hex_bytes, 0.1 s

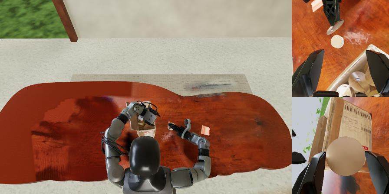R 138 983 456, -76 19 62, 35 92 15, 49. L 44 920 462, 68 72 -13, -58 42 -70, 56. Camera 1117, -1 82 57, 100 2 0

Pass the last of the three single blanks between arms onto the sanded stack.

7FA8308017317DA7917A07EB81B7D47B0792805555
